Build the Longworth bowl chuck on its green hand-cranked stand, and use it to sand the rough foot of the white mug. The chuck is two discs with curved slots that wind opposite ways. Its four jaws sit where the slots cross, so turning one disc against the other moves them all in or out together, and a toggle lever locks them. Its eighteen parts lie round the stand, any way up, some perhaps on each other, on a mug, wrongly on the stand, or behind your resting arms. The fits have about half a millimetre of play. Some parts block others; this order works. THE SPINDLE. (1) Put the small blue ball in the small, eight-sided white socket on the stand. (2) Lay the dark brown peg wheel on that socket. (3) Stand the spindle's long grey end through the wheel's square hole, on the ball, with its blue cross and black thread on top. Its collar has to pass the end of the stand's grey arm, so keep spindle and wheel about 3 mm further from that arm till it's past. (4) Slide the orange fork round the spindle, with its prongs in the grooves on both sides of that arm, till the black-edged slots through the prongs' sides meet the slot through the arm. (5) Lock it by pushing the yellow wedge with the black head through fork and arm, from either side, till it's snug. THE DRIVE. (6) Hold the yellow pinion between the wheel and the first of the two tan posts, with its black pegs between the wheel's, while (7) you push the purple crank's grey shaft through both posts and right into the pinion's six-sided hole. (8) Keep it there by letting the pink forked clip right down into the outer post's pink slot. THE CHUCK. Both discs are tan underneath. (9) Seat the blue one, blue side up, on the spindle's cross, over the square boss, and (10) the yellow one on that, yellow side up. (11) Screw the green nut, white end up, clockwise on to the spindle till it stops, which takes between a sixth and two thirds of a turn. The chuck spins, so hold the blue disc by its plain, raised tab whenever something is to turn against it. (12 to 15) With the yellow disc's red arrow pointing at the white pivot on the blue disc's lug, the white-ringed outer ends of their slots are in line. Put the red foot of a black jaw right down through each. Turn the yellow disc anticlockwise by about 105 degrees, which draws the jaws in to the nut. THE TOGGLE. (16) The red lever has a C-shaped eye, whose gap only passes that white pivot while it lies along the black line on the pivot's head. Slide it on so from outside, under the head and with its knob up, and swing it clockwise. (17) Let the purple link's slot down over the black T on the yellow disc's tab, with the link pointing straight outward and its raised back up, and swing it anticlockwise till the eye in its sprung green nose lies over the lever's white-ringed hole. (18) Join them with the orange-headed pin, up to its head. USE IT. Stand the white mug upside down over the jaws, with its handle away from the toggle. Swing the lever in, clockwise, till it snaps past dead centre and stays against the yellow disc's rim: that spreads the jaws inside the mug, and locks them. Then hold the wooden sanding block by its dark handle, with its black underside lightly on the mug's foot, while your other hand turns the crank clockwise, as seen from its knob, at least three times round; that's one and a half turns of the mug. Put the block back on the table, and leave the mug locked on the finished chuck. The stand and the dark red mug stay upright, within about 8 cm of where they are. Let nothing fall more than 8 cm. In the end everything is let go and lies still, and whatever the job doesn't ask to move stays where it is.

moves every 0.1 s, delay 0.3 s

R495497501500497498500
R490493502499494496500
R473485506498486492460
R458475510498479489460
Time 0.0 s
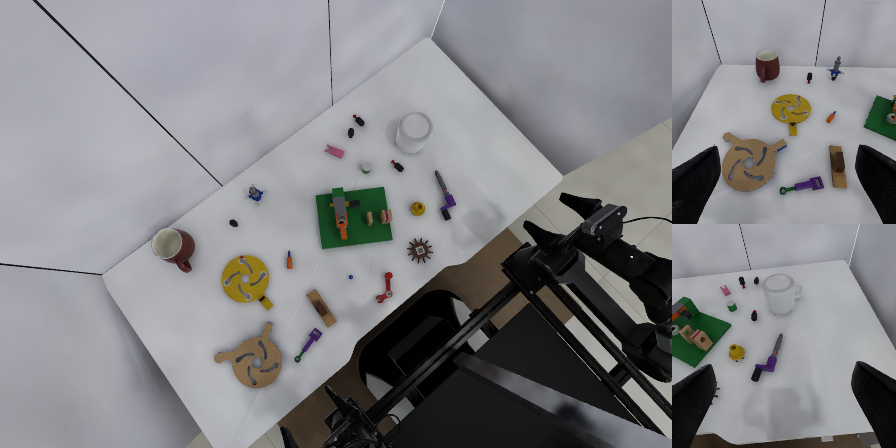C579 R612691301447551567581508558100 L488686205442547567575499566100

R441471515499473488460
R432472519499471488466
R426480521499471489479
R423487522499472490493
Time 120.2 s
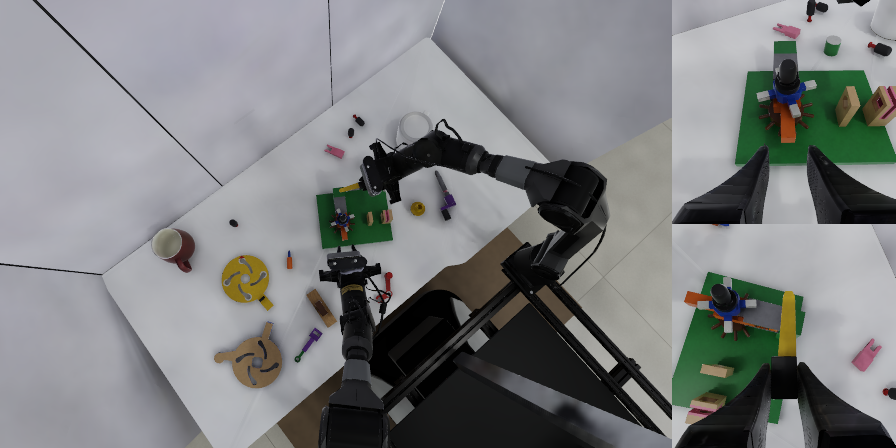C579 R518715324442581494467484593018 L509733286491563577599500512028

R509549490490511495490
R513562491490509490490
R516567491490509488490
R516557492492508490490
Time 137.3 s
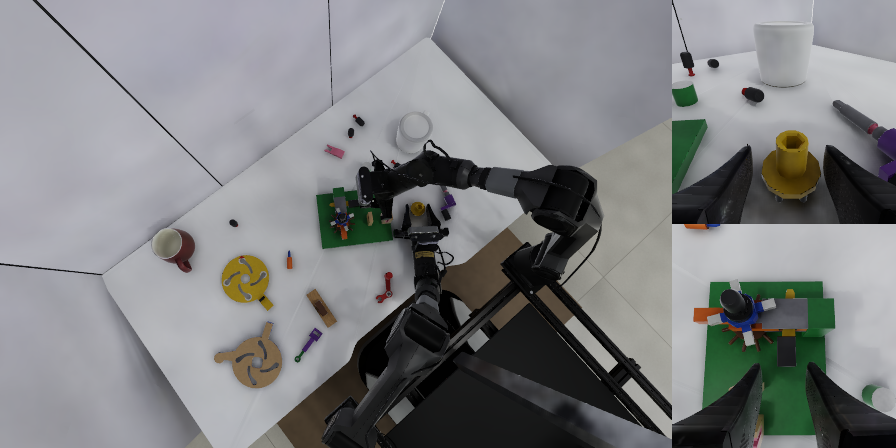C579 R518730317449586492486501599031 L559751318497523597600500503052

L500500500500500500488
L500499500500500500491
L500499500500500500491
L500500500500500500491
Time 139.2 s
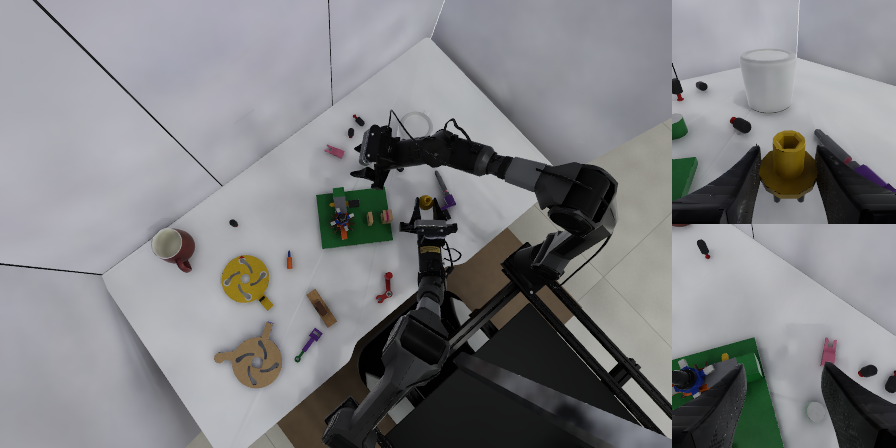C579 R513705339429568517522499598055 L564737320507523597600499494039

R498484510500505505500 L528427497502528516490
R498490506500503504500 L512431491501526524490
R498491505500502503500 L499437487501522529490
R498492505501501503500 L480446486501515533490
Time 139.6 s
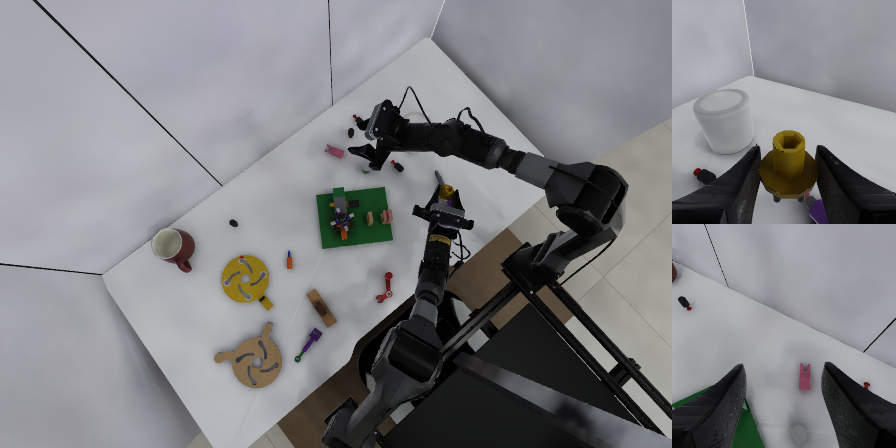C579 R512697345424560525533502594055 L574718321532525591594508465039

R499492505 L466452486501510535490
R499493504 L451458488502503537490
R499495503 L442462490502499537490
R499497502 L433466491502493537490
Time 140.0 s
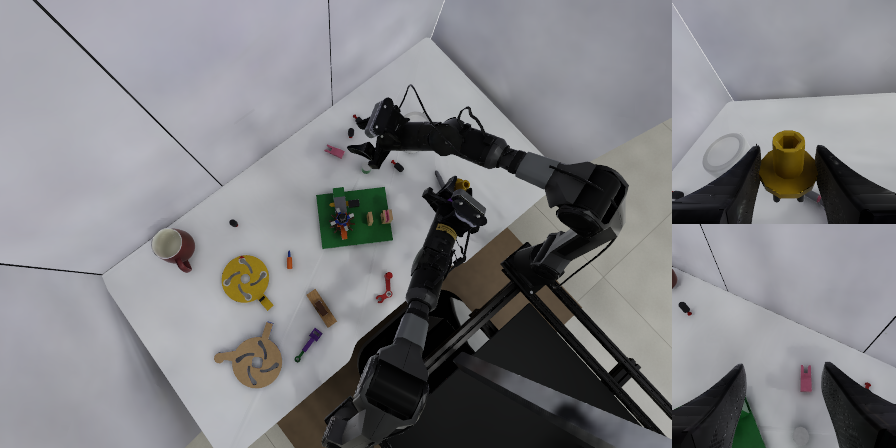C579 R512696345424559525534503594055 L570699317540538583576536447039

L427470492502489535490
L424479492500486534490
L423487492498485534490
L430507492494486532490
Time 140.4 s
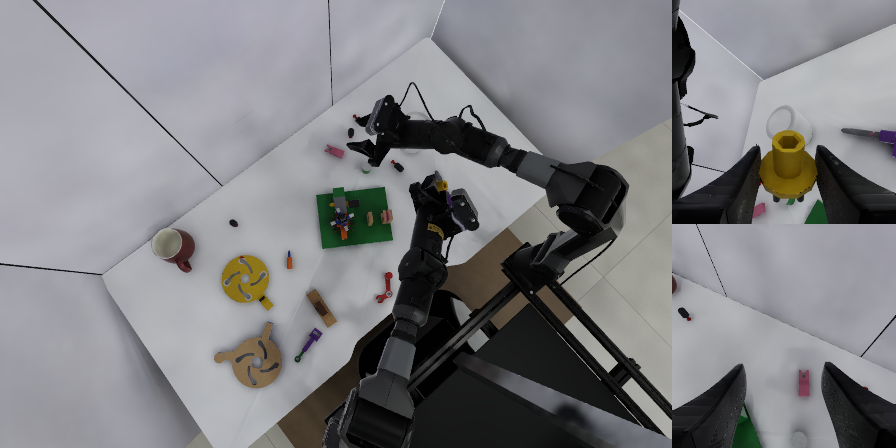C579 R512695346423558526534503594055 L550688313519550584554566448039

L438524493491488530490
L456547493487493524490
L471563494485496519490
L486576494482499514490
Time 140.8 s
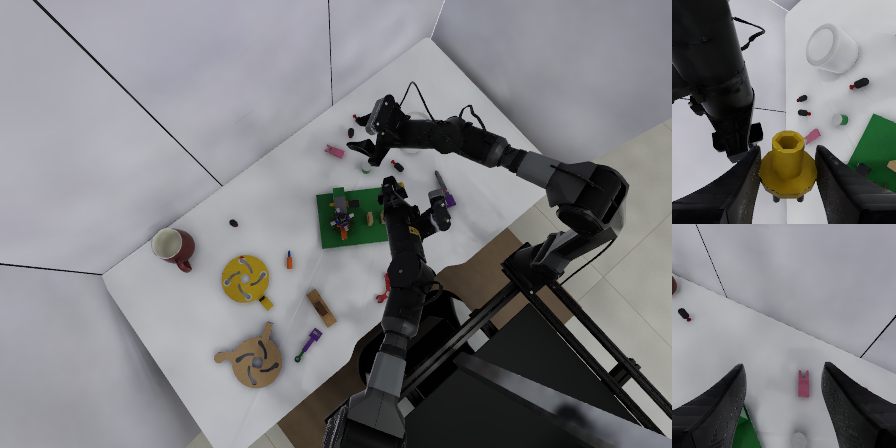C579 R512695346423558526534503594055 L527688311488555582534580451039

L494581492482501510490
L496577489482501507490
L497573486483501506490
L498565485485502505490
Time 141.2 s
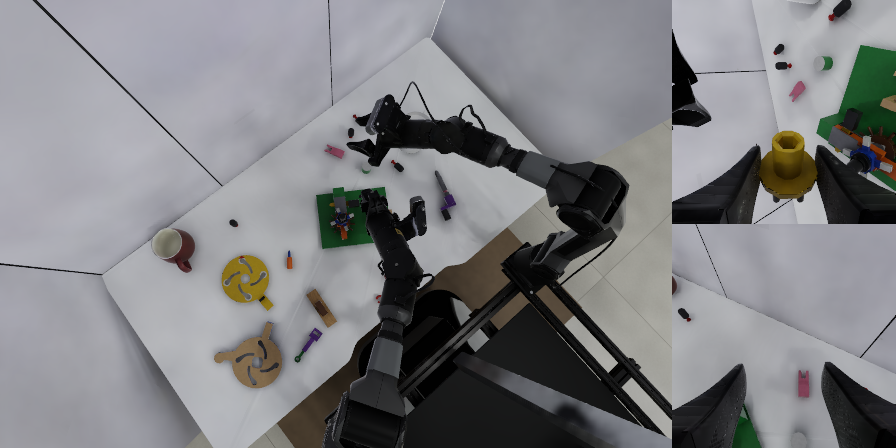C579 R512695346423558526534503594055 L520709308475566571520575437039

L499559485486502504490
L499550485488502503490
L499544486490502502490
L499534489492502501490
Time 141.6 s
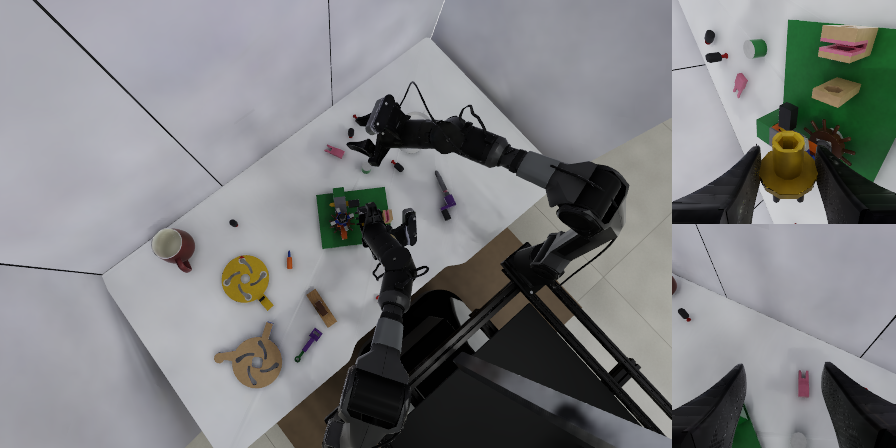C579 R512695346423558526534503594055 L519732302471577558514563423039

L500526491494501501490
L500516495497501500490
L500510497
L501507498
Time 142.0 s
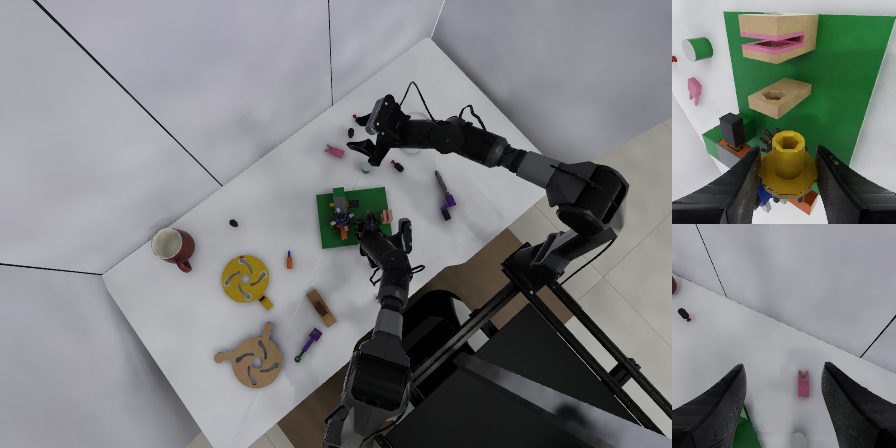C579 R512695346423558526534503594055 L518741299471580552511557419039

L501506499
L501506499
L501506499
L501505499
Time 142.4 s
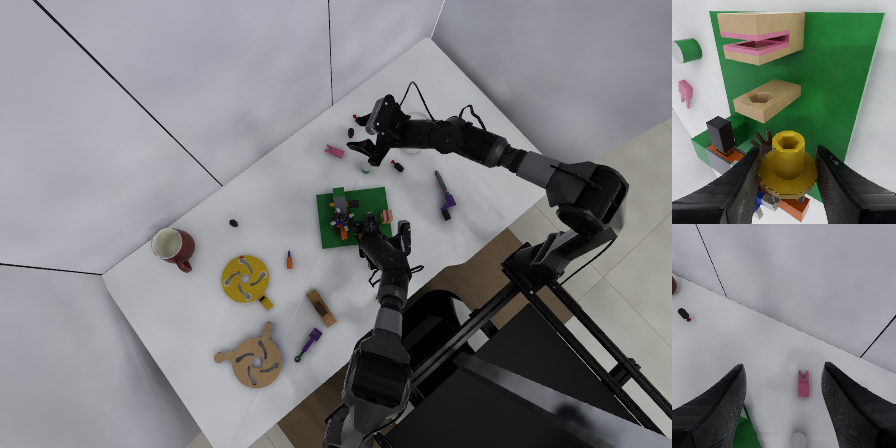C579 R512695346423558526534503594055 L518742299471580552510556418039

L500503499
hold
hold
hold
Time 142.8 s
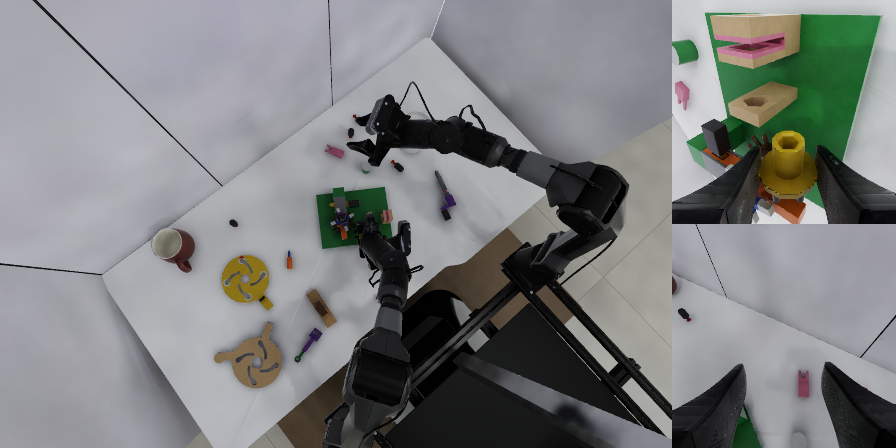C579 R512695346423558526534503594055 L518743298471581551511556418039

L500500503
L499500506
L499499507
L500498510
L500497511
L500497511
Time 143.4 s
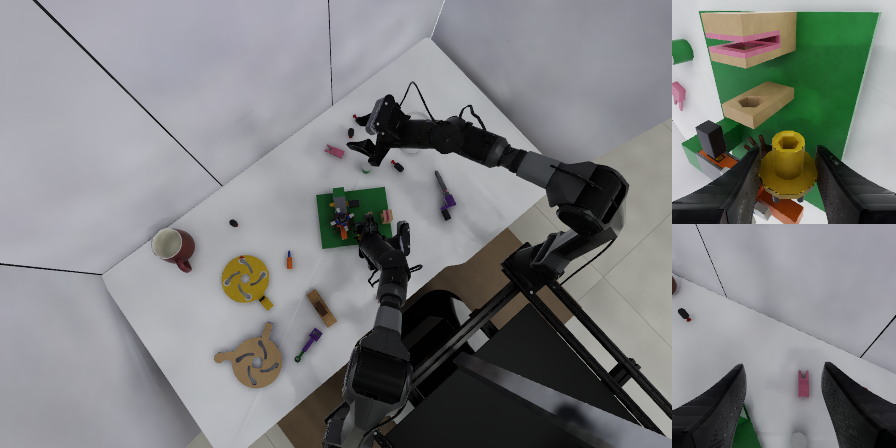C579 R512695346423558526534503594055 L518744299471581551510555417039

L499497511
L499497511
L499497511
L500498511
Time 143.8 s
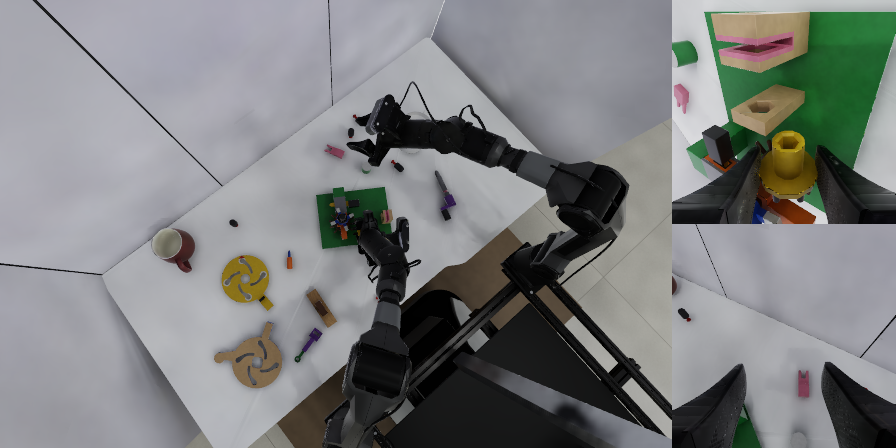C579 R512695346423558526534503594055 L518744302471581551510555417039

L500499511
L499500511
L499500509
L499501506
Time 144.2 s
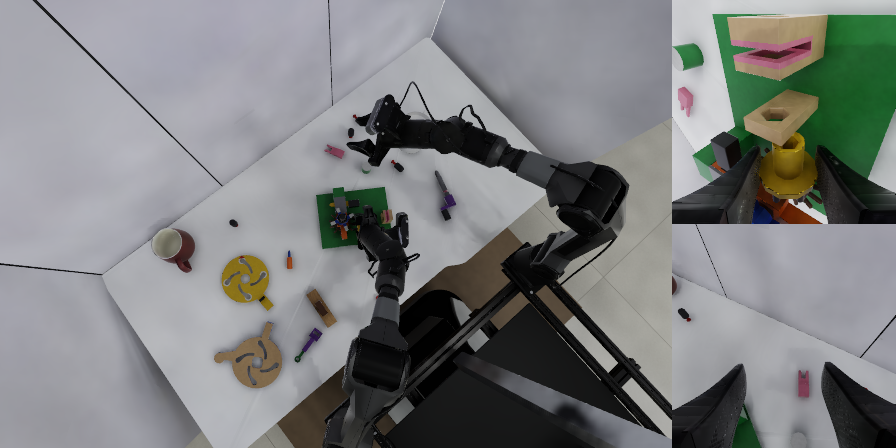C579 R512695346423558526534503594055 L518745305472581551510556418039

L499502504
L499502503
L499502502
hold
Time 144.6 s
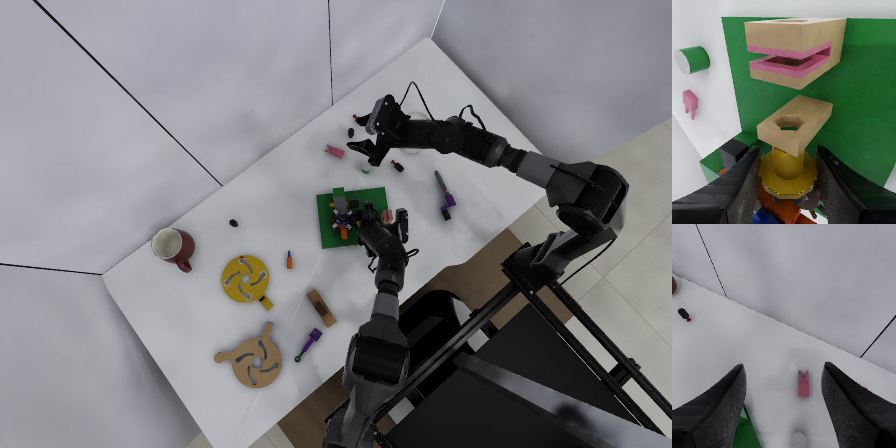C579 R512695346423558526534503594055 L518745307472581552510556418039

hold
hold
R502493494500501502500 L500502499500498500490
R504486489500501504500 L501502499
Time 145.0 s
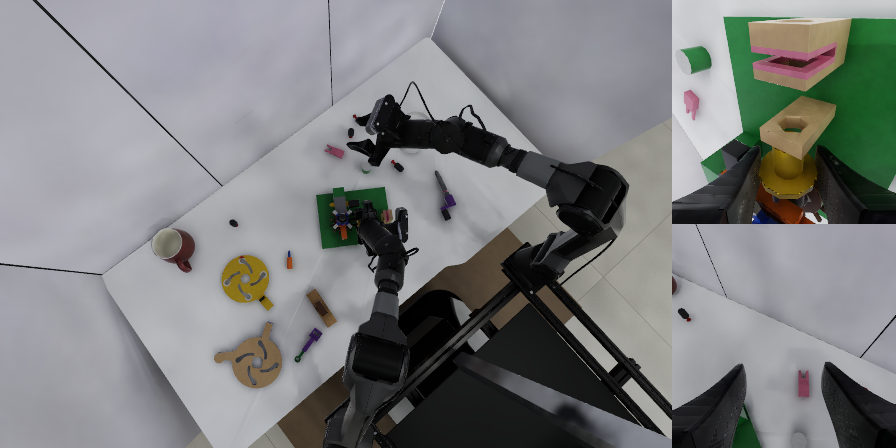C579 R512695346423558526534503594055 L518745308472581552510556418039

R511470475500501509500 L502498500
R517457462500501513500 L502497501
R524451452499502516500 L502497501
R529449449498503518500 L502496501
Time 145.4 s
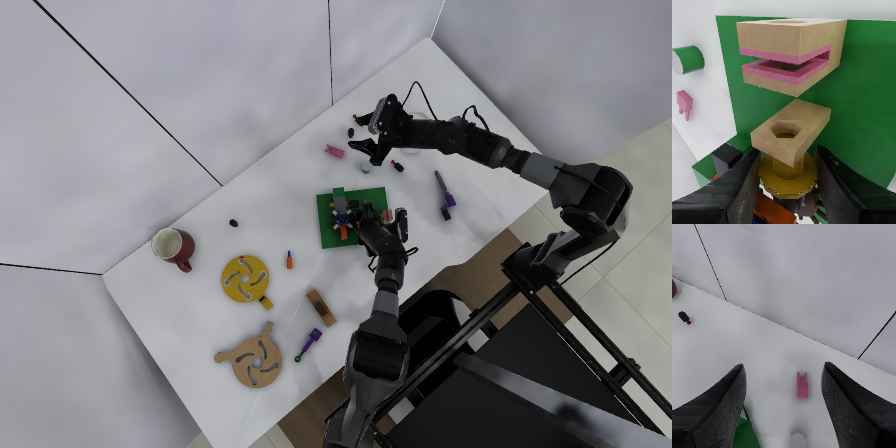C579 R514689343420553528536504593055 L518747307472581551512556418039

R534460451493507520500 L502496501
R537469454488511522500 L502496501
R535491466480517520500 L501496501
R532507477475521519500 L500497501
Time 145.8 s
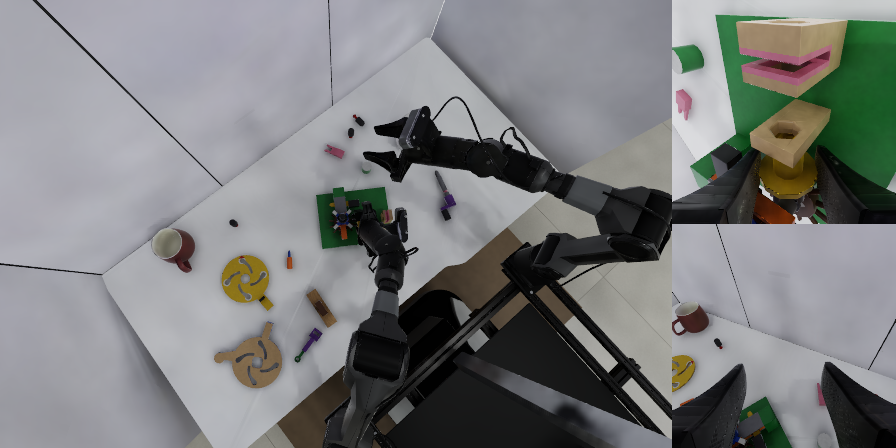C579 R523673329413538531537512592055 L518747307472581551512556418039

R528527489472526514500 L500497501
R527540497471528510500 L500497501
R529553501473530505500 L500498501
R531560502475531502500 L500498500
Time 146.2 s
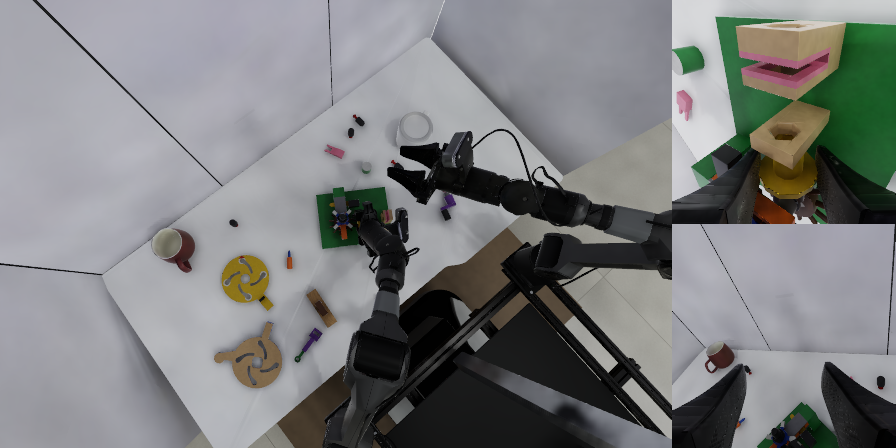C579 R533672320414527542550541576055 L518747307471581551512556418039

R534567501481530496500
R536574500485528490500
R538577499492524484500
R540577498497520480500
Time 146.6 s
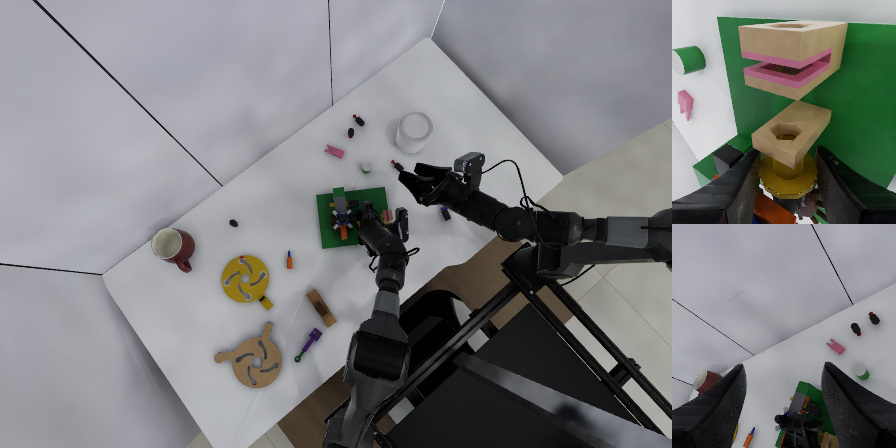C579 R543689320431538561569561540055 L518746307471581551512556418039

R541574498502514476500
R542572498505510472500
R542567498507504470500
R542563499507501468500
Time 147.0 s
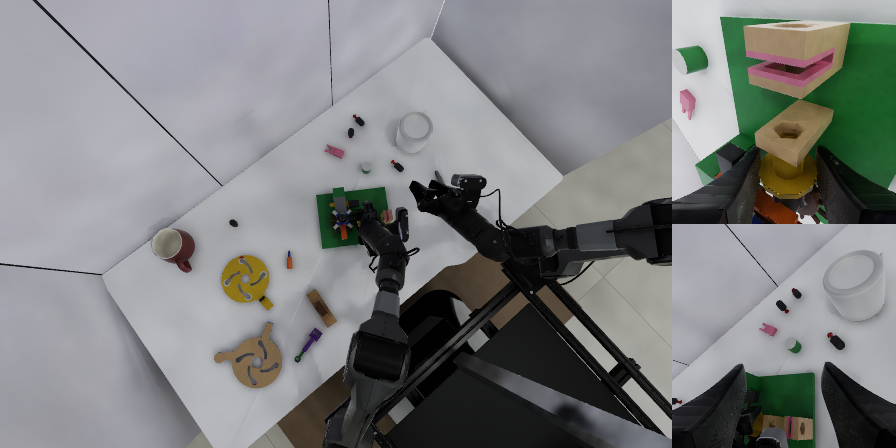C579 R556713320457554573587546517055 L518746307471581552512556418039

R544556500507498468500
R545550501507496467500
R539537501507496473500
R530525501506495480500
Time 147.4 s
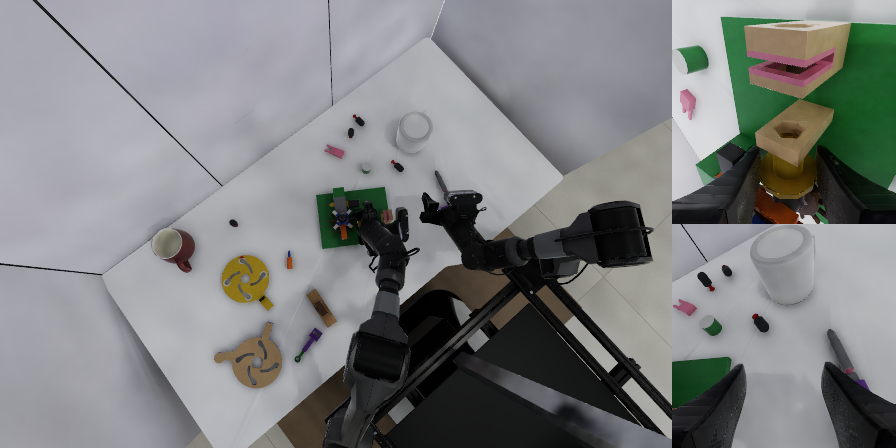C579 R569733320480559578598512516055 L518746307471581552512556418039

R517512501504496489500
R509505500502497494500
R505502500501497497500
R504502500501498497500
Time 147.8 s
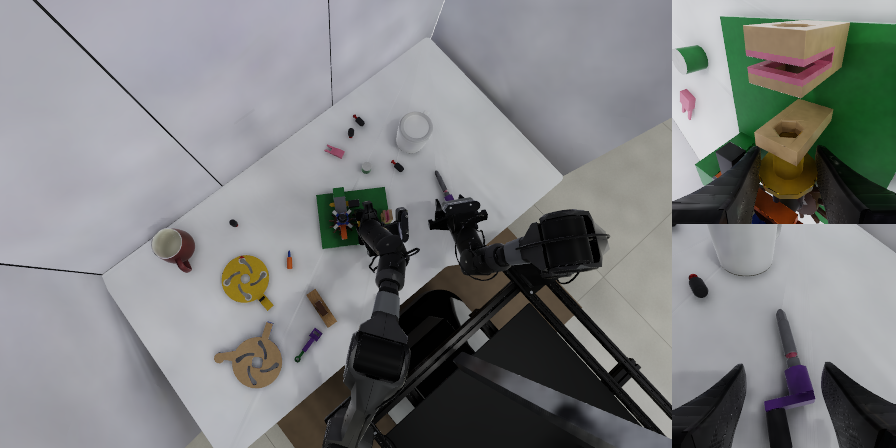C579 R579743321492559581598488518055 L518746307471581551512556418039

R504502500501498497500
R504502500501498497500
R503501500501498498500
hold
hold
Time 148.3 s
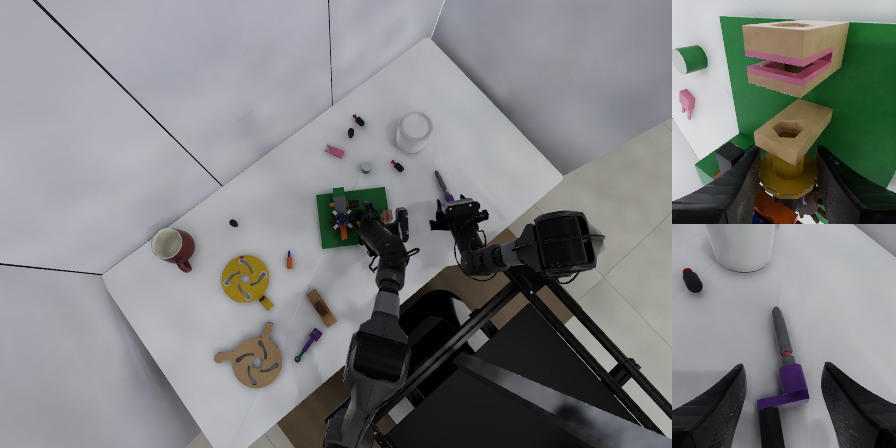C579 R580743321493558581597486519055 L518746307471581551512556418039

hold
hold
R500502499
R499504499
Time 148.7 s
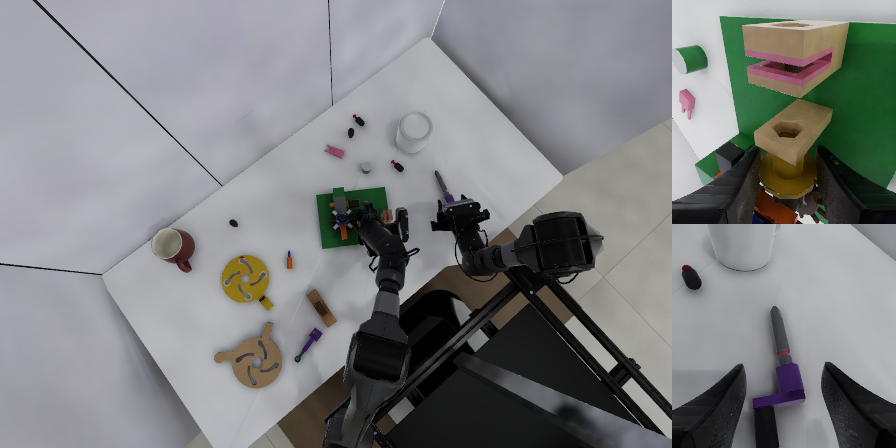C579 R580743321492558581597485520055 L518746307471581551512556418039

R498509499
R498512499
R497509499
R497508499
R497508500
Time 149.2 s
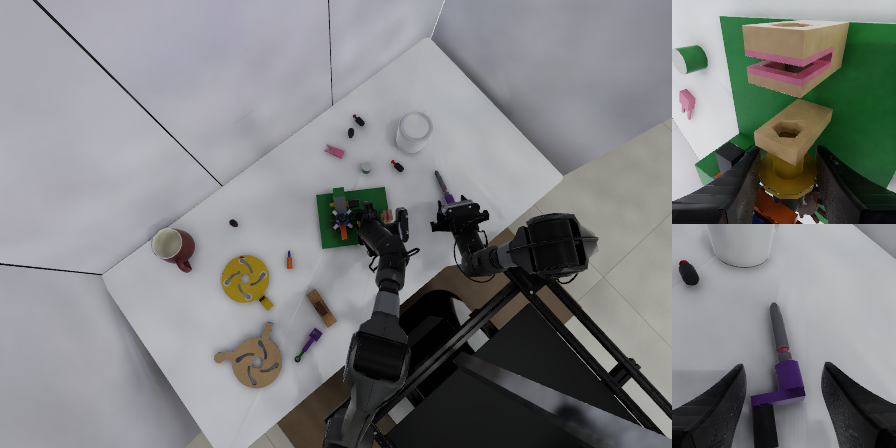C579 R581746321493558581597484520055 L518746307471581551512556418039

R497508500
R498508500
R498508500
R498507500
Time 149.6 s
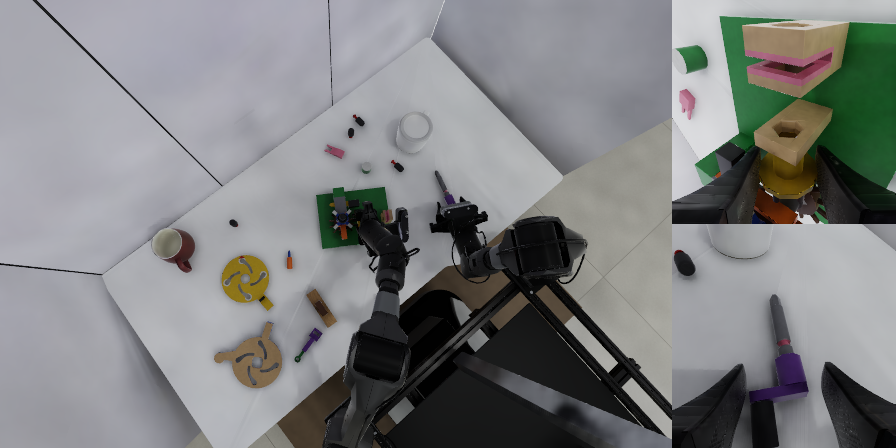C579 R581749320493558581597484520055 L518746307471581551512556418039

R499506500
R498504500
R498502500
R498501500
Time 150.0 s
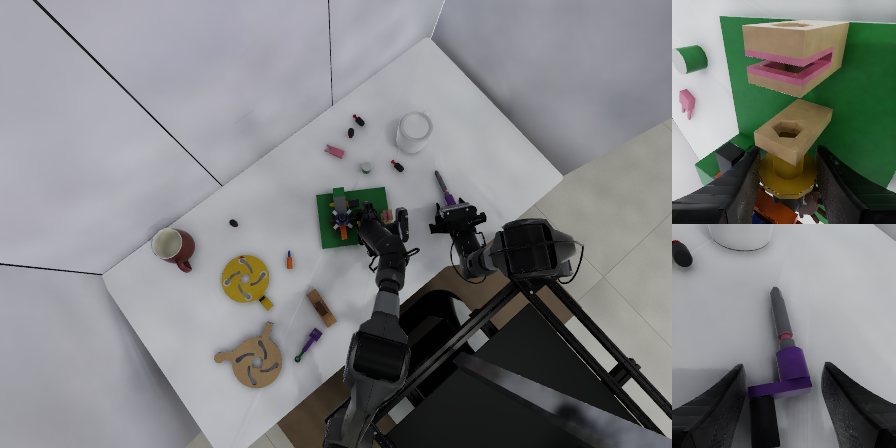C579 R581751320493558581597484520055 L518746307471581551512556418039

R498500500
R498500500
R498500500
R498500500
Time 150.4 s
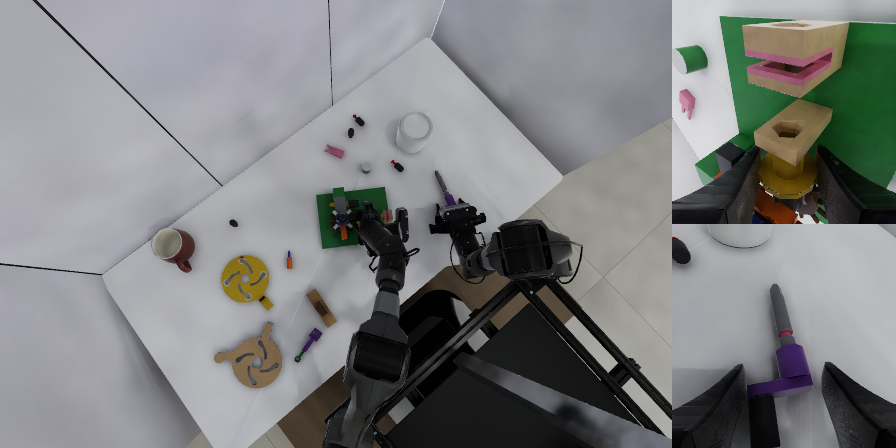C579 R581752320492558581597484520055 L518746307471581551512556418039

R498500500
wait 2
R500500500500500500483
R500500500500500500483
R500500500500500500491
R500500500500500500494
R500500500500500500494
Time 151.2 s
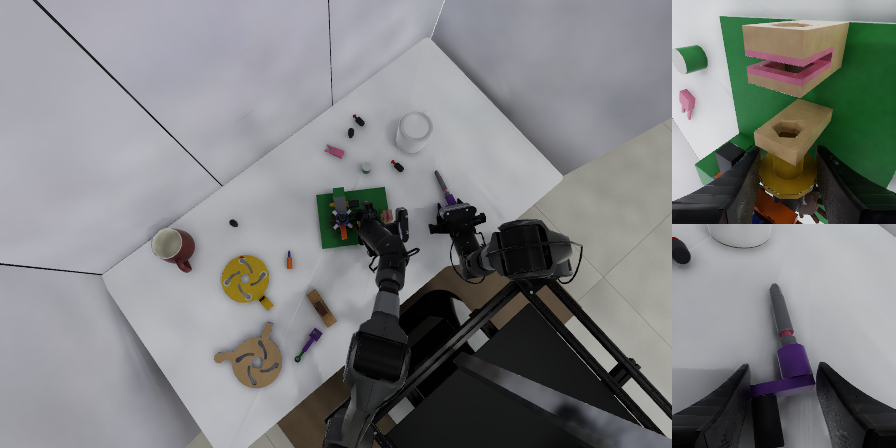C579 R581752320492558581597484520044 L518746307471581551512556418039

R500500500500500500494
R500500500500500500504
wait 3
R500496500
R500492500
R499483501
R499476501500499500500
R499472503501498502500
R498472505502497504500
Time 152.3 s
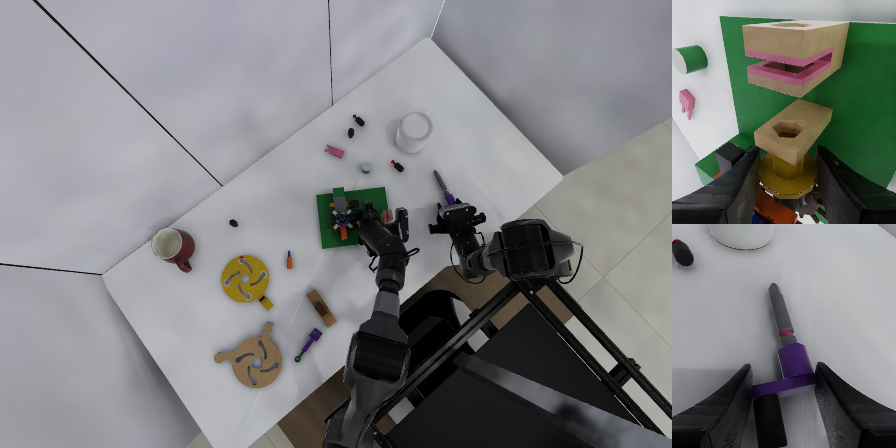C579 R580750320491558581597485521044 L518746307471581551512556418039

R497466510504494507500
R496460514507491510500
R496447517511488515500
R495438518514485518500
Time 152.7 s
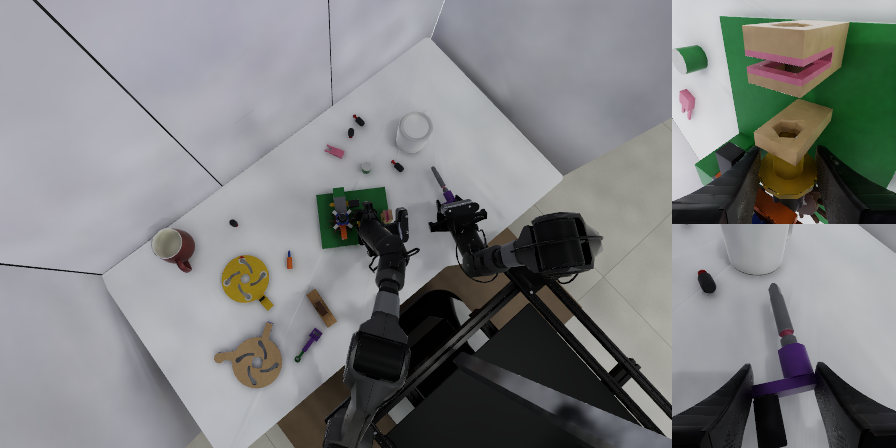C579 R578741321485556581597491524044 L518746307471581551512556418039

R499432520516486523500
R502430521517486525500
R505437521516489525500
R507445519514490525500
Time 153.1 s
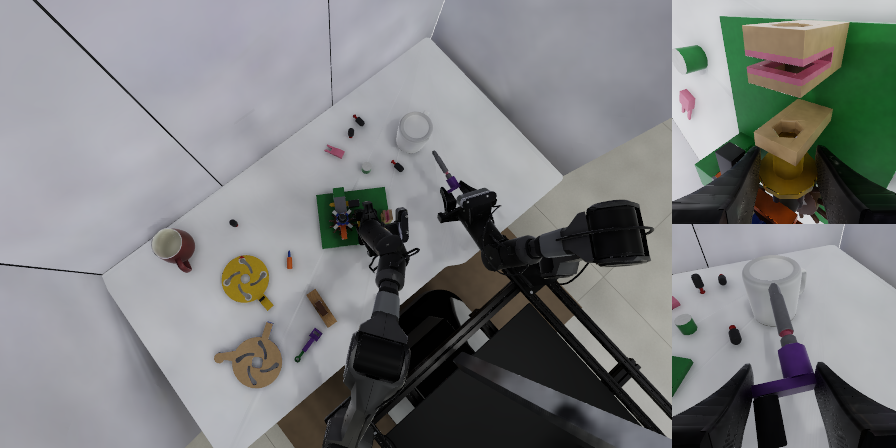C579 R576723327464541584593506537044 L518746307471581551512556418039

R509462517508492521500
R510475515504493518500
R510493514498493512500
R510505513493494508500
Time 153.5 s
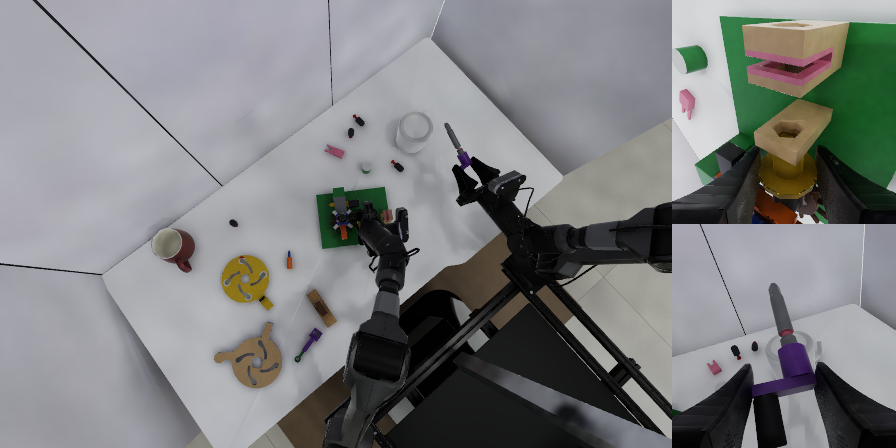C579 R579705335449516584585524547044 L518746307471581551512556418039

R507517508488492503500
R504527505485490499500
R497535499484485494500
R491538495484482492500
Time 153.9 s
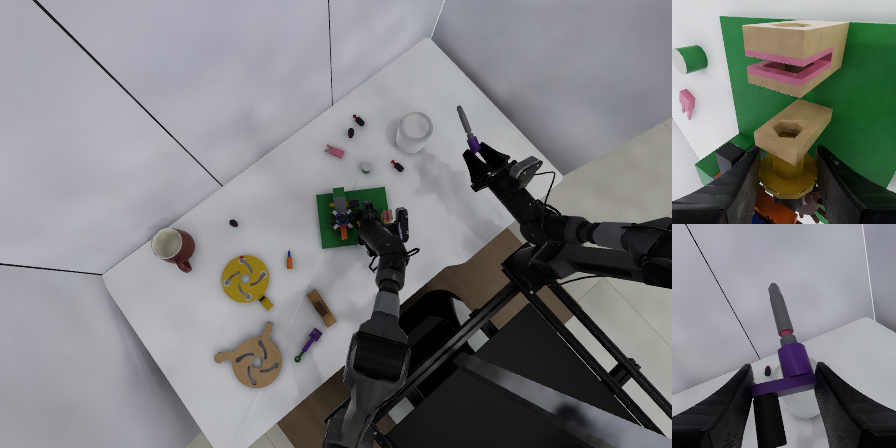C579 R583703341443512581578538549044 L518746307471581551512556418039

R484540487485476489500
R480542481486472487500
R478542473489467486500
R477541468491464486500
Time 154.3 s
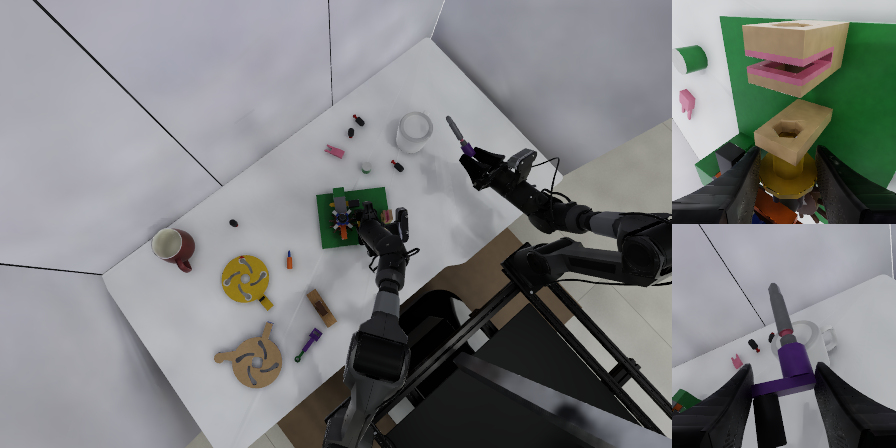C579 R580717339429532563570543557044 L518746307471581551512556418039

R480539463494463487500
R483537461495462488500
R490534461496464490500
R495531461497465492500
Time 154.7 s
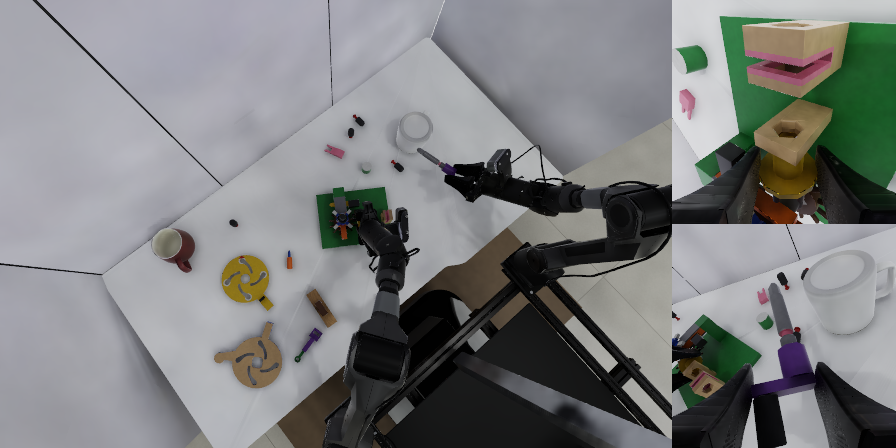C579 R572728330417546531552542575044 L518746307471581551512556418039

R499526465497470493500
R501520470498475495500
R498514478499481497500
R495511484500487498500
